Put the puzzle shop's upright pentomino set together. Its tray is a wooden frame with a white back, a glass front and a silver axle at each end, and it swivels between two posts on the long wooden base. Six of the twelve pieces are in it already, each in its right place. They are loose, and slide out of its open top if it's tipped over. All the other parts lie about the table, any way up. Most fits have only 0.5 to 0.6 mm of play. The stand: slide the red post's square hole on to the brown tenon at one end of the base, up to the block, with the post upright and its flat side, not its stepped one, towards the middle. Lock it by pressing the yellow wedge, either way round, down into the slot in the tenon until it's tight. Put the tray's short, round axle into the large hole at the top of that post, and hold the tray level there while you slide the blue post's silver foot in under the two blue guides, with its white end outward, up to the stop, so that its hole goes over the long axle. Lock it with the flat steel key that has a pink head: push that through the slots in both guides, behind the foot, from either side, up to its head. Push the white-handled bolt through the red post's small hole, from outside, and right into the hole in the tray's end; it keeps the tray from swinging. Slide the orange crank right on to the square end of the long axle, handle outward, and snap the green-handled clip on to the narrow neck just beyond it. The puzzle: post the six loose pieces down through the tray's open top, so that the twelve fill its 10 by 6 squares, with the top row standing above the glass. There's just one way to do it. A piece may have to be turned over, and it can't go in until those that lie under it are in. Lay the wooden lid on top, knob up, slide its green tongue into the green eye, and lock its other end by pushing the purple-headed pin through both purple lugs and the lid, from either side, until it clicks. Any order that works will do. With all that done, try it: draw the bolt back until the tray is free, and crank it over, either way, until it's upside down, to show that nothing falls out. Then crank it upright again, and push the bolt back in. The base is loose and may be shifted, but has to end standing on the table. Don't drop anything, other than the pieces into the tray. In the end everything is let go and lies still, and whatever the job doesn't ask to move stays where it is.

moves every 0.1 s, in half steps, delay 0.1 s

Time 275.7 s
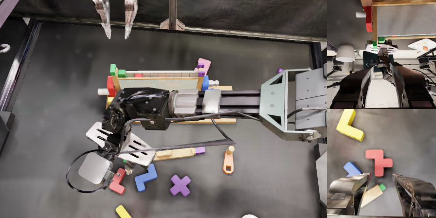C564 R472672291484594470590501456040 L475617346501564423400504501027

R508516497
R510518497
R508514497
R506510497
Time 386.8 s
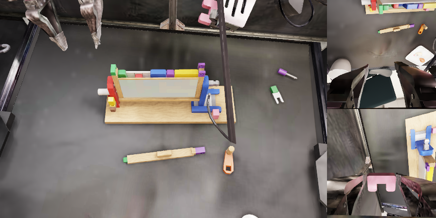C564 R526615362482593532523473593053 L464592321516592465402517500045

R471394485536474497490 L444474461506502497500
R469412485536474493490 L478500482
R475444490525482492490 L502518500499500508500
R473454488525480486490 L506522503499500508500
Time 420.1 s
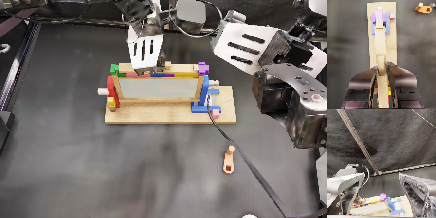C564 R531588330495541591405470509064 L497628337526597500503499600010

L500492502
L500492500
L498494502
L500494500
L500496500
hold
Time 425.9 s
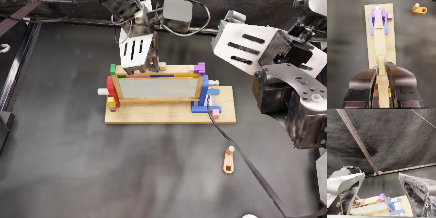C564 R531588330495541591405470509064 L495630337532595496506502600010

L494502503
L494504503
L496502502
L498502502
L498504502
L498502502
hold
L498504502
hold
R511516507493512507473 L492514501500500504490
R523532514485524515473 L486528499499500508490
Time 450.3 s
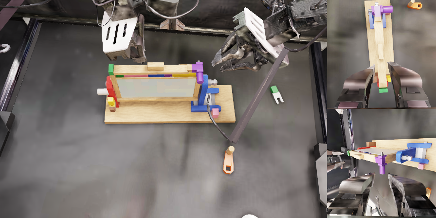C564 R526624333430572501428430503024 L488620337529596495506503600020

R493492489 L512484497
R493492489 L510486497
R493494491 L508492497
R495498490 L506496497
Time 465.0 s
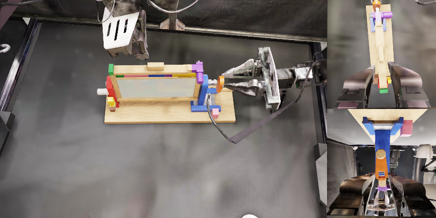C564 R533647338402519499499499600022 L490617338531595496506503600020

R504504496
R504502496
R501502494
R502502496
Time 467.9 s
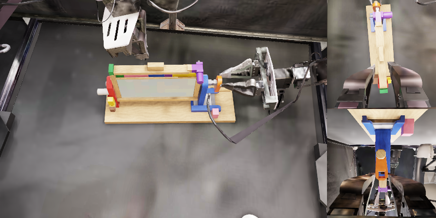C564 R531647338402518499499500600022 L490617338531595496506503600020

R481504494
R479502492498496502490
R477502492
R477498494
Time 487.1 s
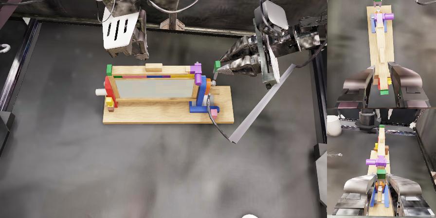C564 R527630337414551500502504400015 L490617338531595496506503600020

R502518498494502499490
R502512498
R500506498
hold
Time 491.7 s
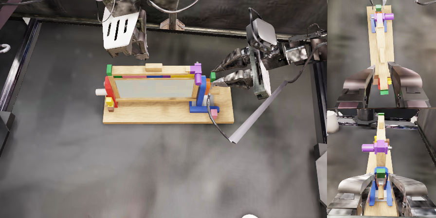C564 R526641337413550500501501400025 L490617338531595496506503600020

R522486498
R544472500
R556452503
R557444505
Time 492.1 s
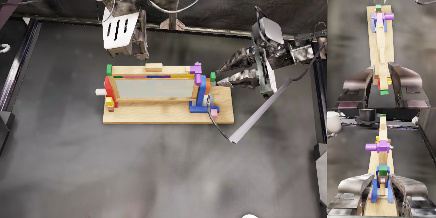C564 R531637337413550499501500400025 L490617338531595496506503600020

R536462501
R518480498
R506492499
R504496502
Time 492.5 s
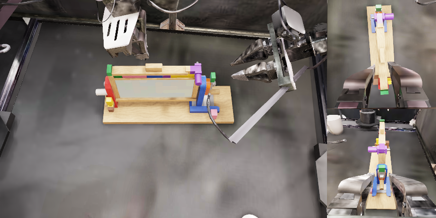C564 R535633336413550499502501400025 L490617338531595496506503600020

R504496504
R504496504
R502496504
hold
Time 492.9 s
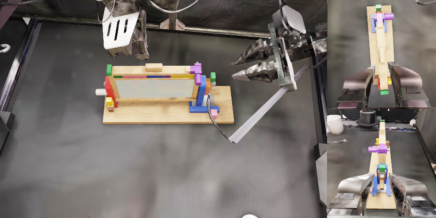C564 R535633336413550499502501400025 L490617338531595496506503600020

hold
hold
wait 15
R506522499499500488509 L525500514495496490514
R510544499500502478509 L553500528492494479514
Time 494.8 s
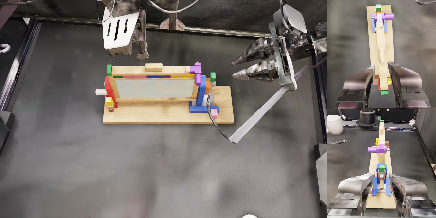C564 R536633337414551500501501400029 L490618337532594495506503600026

R510550499502500478506 L563498537492494475508
R511564493502498472500 L537496537491492469500
R518576494499498468500 L510494527489490463500
R495580494500498472500 L482492520488488459500
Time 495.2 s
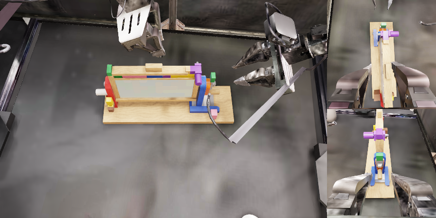C564 R538641338422562502499502400034 L498618341546588491503508600033

R473582494500498480500 L463486515488488457500
R469556493499498490500 L471490511491490471500
R481528494 L464492507489490471500
R494510497 L452496502487490467500
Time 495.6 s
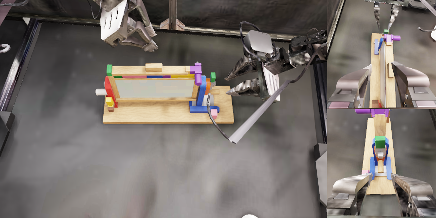C564 R536652337429570501499501400034 L493618343565575489501514599033

R498504498 L438494505484486459500
R498506496 L432498508484484457500
R497506494 L428508504482484459500
R498504496 L424514503480484460500
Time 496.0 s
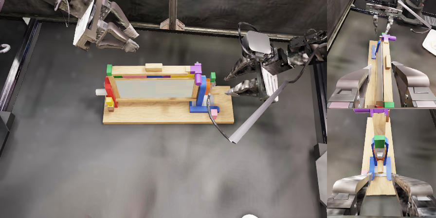C564 R535653337429570501499501400034 L484617343581558488500520598033

R498502496 L426530498481486464500
L426540498481486466500
L437540495483490471500
L441546493484490477500
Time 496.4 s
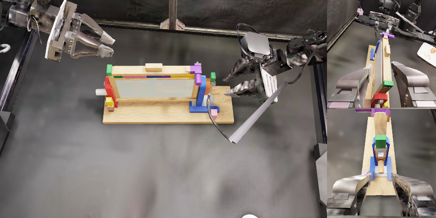C564 R535653337429570501500501400034 L470622343593536490499528596033

L443556489486494481500
L441566487488494483500
L461548491489496489500
L463550491489496493500
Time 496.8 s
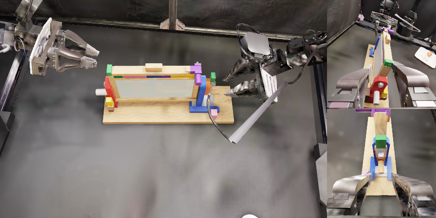C564 R535653337429570501500501400034 L461630342596526492499532595033

L461562487491498493500
L451574486491496493500
L465550491492496495500
L467550487492496495500
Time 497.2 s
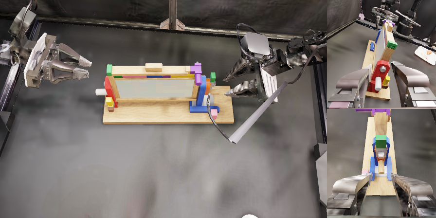C564 R535653337429570501500501400034 L455639341597522493500533594033

L465556485493498493500
L462558483491498493500
L467548487492496495500
L477532484492498497500
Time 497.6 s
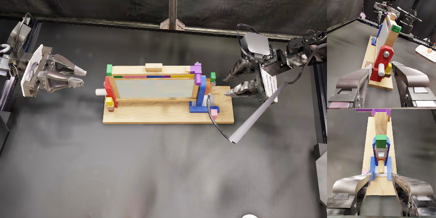C564 R535653337429570501500501400034 L451647340598519493500534594033

L490526483494500497500
L503524484494500497500
L507522483494500497500
L509518483
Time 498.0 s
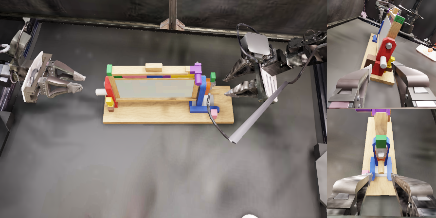C564 R535653337429570501500501400034 L450652339598517494500536593033

L509516485
L509514487
L509514487
L509512489
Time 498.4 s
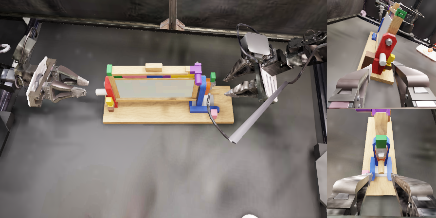C564 R535653337429570501500501400034 L452655338598517494500537593033

L505508492
L501504492
L499500494
L499500492
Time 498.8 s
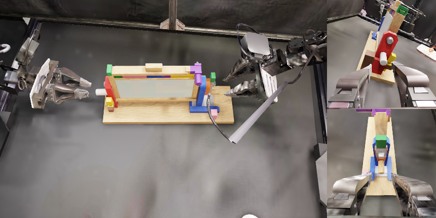C564 R535653337429570501500501400034 L453656338598517494499537593033

L497500492
L497500494
L497502494
L497502494
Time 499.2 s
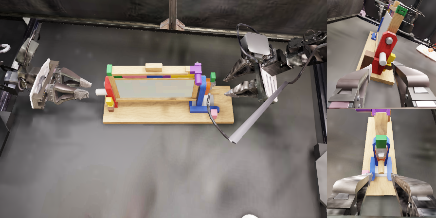C564 R535653337429570501500501400034 L453656338599516494500537593033

hold
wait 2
R490510501 L512502497
R482520498 L522504496
R478520498 L528504496
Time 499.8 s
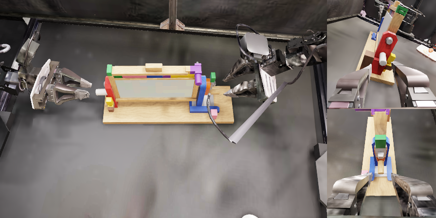C564 R534654337429570501500501400034 L454656337599516494500537593033

R484512499 L518504500
R488512499 L517502507
R488512499 L519500508
R486510499 L521500506
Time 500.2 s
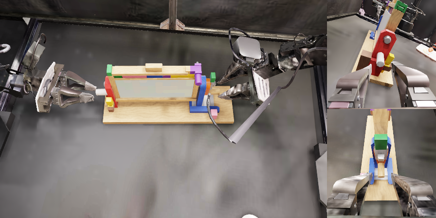C564 R532656337429570501500501400034 L456657336598516493500537593033

R486512501 L520500504
R486512501 L520502504
R488510499 L518502504
R492506499 L514502505
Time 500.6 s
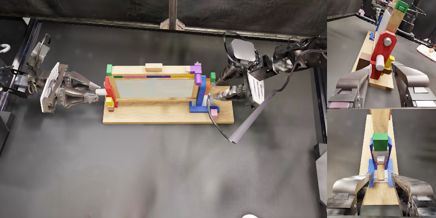C564 R530659337429570501500501400034 L459657336598516493500537593033

R496504498 L509500507
L505500508
L505500508
L507500507
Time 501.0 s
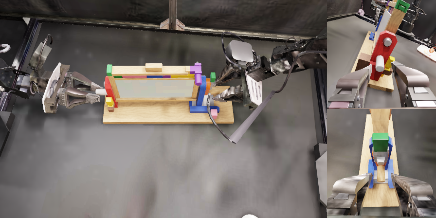C564 R529659337429570501500501400034 L460657336598516493500537593033

L505500508
L504500504
hold
hold
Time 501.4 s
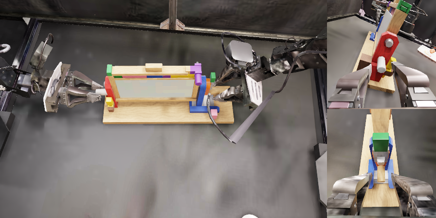C564 R529659337429570501500501400034 L460657336598516493500537593033

R500500498500498500466 L502500500500500498467
R500498500500498500466 L500500500498500498466
R500498500500498500479 L500498500500500498480
R500500502500500500488 L500498500500500500488
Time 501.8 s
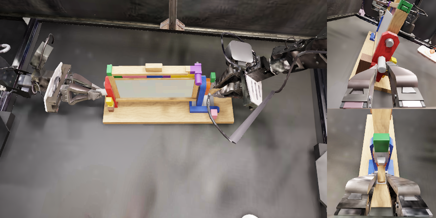C564 R529659337429570501501501400013 L460658336599516493500538593013

R500498500500500500488 L500498502500500500488
R500500500500500500488 L500498500500500500488
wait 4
L494500501
L488500501
L488498499
L484500499
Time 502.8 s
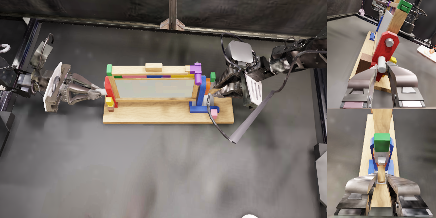C564 R529659337429570500501501400013 L460657336598516493501538592012

L482498500
L482500500
L486500501
L490500499
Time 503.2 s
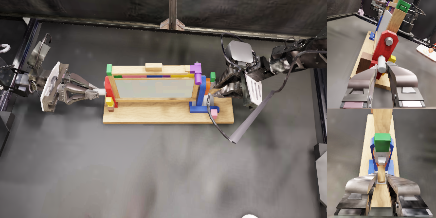C564 R529659337429570500501501400013 L458657336598516492501538593012

L492500499
L492500499
L492500501
L492500499
L494500501
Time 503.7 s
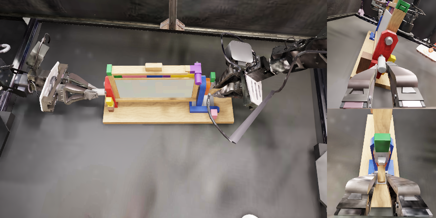C564 R529659337429570500501501400013 L458657336598516493501538593012

hold
hold
hold
hold
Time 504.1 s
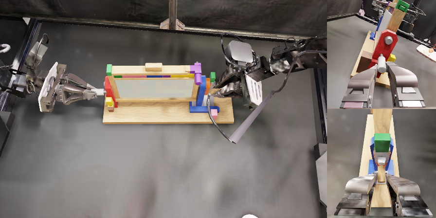C564 R529659337429570500501501400013 L457657336599516493500538593012

hold
R500500498
R500500498
R501498490
R501498484
R500496476
R501494470
R501488464
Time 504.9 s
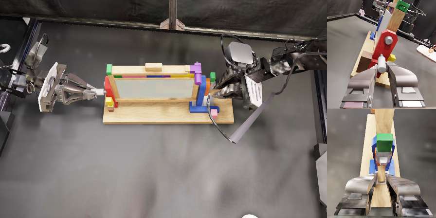C564 R529659336429571501500502400013 L457657336599515493500538593012

R501484460
R501476464
R501472466
R501466470
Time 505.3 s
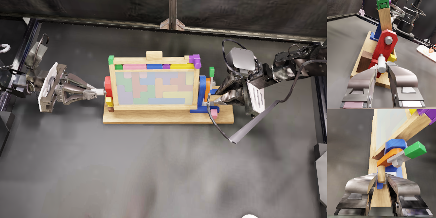C564 R529656330429571501500501400013 L457657336599515493500538593012

R502464476
R502460480
R501456486
R501456494
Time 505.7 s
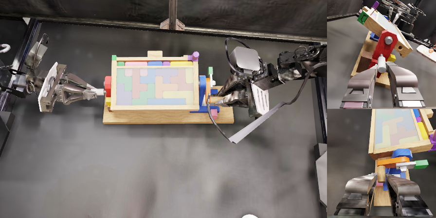C564 R529651327429571501500501400013 L457657336599515493500538593012

R500454502
R499456512
R500458518
R498462522
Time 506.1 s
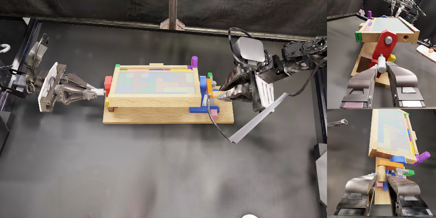C564 R529644328429571500500501400013 L457657336599515493500538593012

R498466526
R498470528
R497476530
R496482520
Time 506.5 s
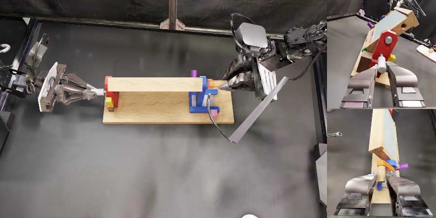C564 R530640333430571500501502400013 L457657336599515493500538593012

R496486518
R496488520
R496488522
R496488522
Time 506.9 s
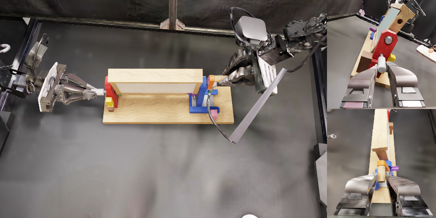C564 R530639334430571500502501400013 L457657336599515493500538593012

R496490522
R496490522
R496490518
R497492514
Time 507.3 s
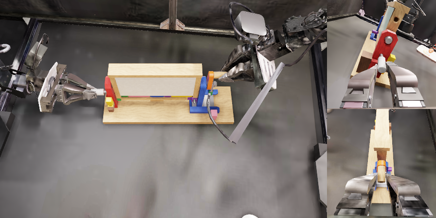C564 R529639336430571499501500400013 L457657336599515493500538593012

R497490512
R495490510
R497492510
R497490510
R497492506
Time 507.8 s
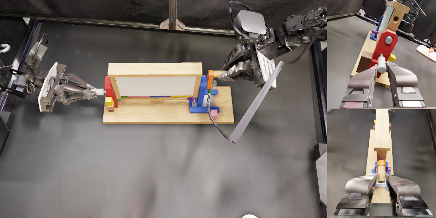C564 R529639337430571499502501400013 L457657336599515493500538593012

R497492506
R497492506
R496492504
R496494502
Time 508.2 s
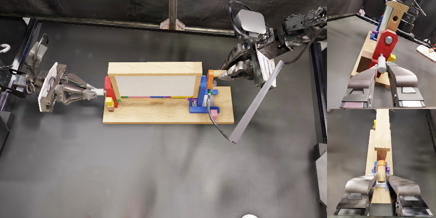C564 R529639337430571500501501400013 L457657336599515493500538593012

R496494502
R498494504
R498496502
R498494502
R500496498
R499498494498502500490
R499496490
R501498484
R500498474
R501500466
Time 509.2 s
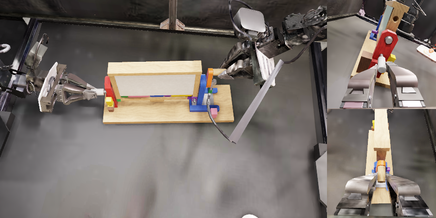C564 R529639338430571501500501400013 L457657336599515493500538593012

R502504458
R502508452
R502516450
R501524448
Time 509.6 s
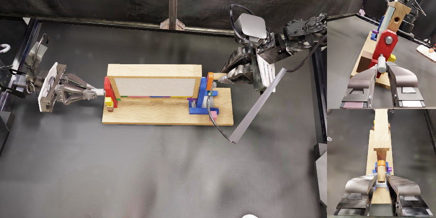C564 R529639335429571502498501400013 L457657336599515493500538593012

R502534450
R506546449498494496490
R506554453498494496490
R508568451495494492490
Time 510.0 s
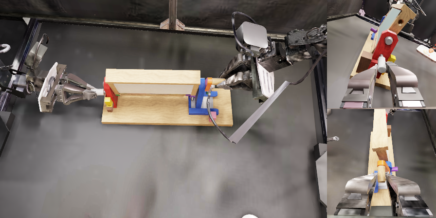C564 R528640332426567506496505400013 L457657336599515493500538593012

R508580453491492491490
R510592455489490487490
R513602461488490483490
R517612464486490481490
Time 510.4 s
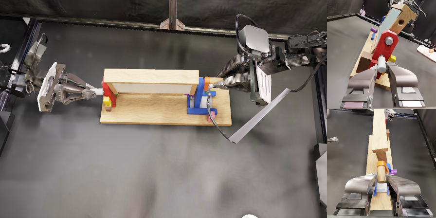C564 R526640333423563508496507400014 L457657337599515494500538592012

R500500500500500500490 L504500498
R500500500 L504500496
R506506495 L506500495
R505508490 L504500496
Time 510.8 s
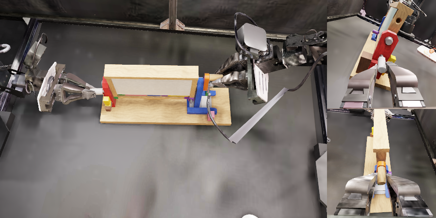C564 R526640335422562510494508400013 L457657337599515494500538592012

R505508488 L504500496
R505508488 L504500496
R505510488500496496514 L504500498
R505508488500496496511 L504500498
R505508490500494498509 L504500496
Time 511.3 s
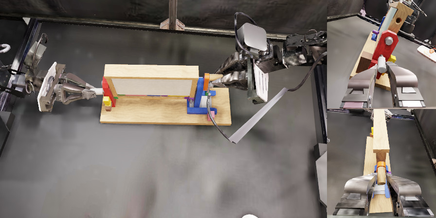C564 R526640335422562510494508401019 L457657337599515494500538592012

R505514490 L504500496
R505516492 L502500496
R508516495 L504500496
R506516495 L502500496
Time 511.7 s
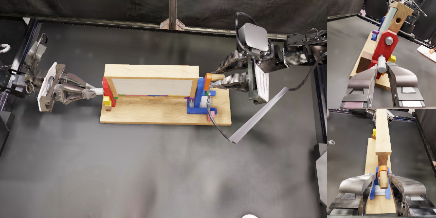C564 R525639334422562509496509400023 L457657337599515494499538592012

R506512495 L502500496
R506504497495498490500 L502500496
R508496499491496485500 L502498496
R506484503491494485500
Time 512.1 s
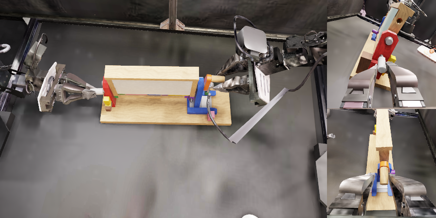C564 R527641333424565506497506400023 L457657337599515494499538592012

R505478508491494485500 L502500496
R503482508495494490500 L502500496
R499486510
R497490508
